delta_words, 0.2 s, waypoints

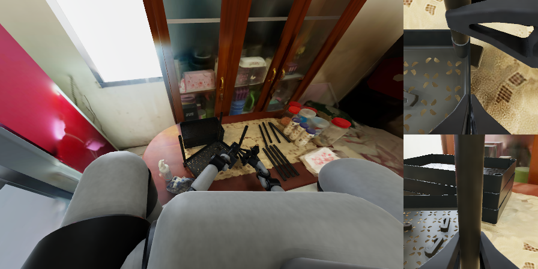R 233 588 434, -63 0 77, 77 1 63, 15. L 186 623 390, 53 71 46, 65 0 -76, 2. Base. Camera 691, 0 72 70, 100 0 0

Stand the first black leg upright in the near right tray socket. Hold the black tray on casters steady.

R left 1 down 3 tipaway 0 close 15 L right 0 tipaway 0 close 2 B500500500
